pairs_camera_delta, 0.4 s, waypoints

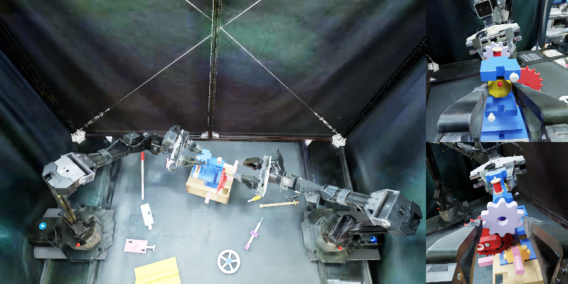R 86 94 1057, -96 -27 8, 25 -71 66, 49. L -30 59 1069, 95 28 -11, -30 84 -45, 27. Camera 1231, 3 -45 -89

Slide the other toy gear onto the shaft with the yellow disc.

R: position x=-4 y=-1 z=+0 rotation rx=+0.2 ry=+0.1 rz=+0.1 grip=-10 | L: position x=+0 y=+0 z=+0 grip=-11
